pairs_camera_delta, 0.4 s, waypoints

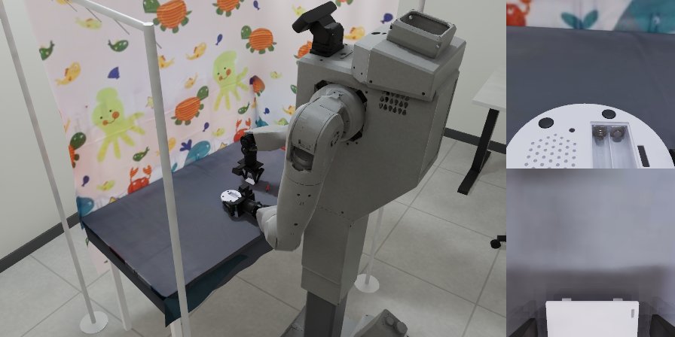R -11 48 2215, 1 83 56, -75 -36 55, 63. L -91 129 2062, -71 -30 63, 69 -43 58, 89. Base. Camera 1309, 0 -83 -56

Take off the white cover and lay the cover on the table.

R: position x=-3 y=-1 z=-6 rotation rx=+0.1 ry=+0.0 rz=+0.0 grip=+1 | L: position x=+0 y=+0 z=+0 rotation rx=+0.3 ry=+0.2 rz=+0.1 grip=-6
